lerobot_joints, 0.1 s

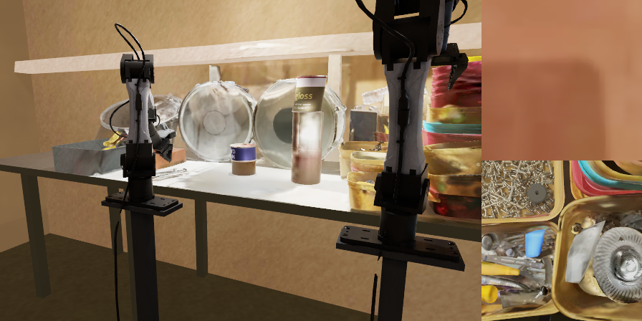R joints -14 77 99 -85 -6 -13, 270 -356 310, 47 -1 -88, 0 -100 1, 93. L joints 37 117 76 -16 18 37, 422 563 37, 60 5 -80, -5 -99 -10, 63. Camera -654 -284 280, 89 41 -19, 42 -91 0
{"right_j1.pos": -14.1, "right_j2.pos": 76.6, "right_j3.pos": 99.5, "right_j4.pos": -85.3, "right_j5.pos": -6.0, "right_j6.pos": -12.7, "right_grip.pos": 99, "left_j1.pos": 37.3, "left_j2.pos": 117.1, "left_j3.pos": 75.7, "left_j4.pos": -15.7, "left_j5.pos": 18.5, "left_j6.pos": 36.5, "left_grip.pos": 67}

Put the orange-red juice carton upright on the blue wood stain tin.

{"right_j1.pos": -14.1, "right_j2.pos": 76.6, "right_j3.pos": 99.5, "right_j4.pos": -85.3, "right_j5.pos": -6.0, "right_j6.pos": -12.7, "right_grip.pos": 100, "left_j1.pos": 37.3, "left_j2.pos": 113.7, "left_j3.pos": 79.6, "left_j4.pos": -27.8, "left_j5.pos": 22.0, "left_j6.pos": 28.7, "left_grip.pos": 55}
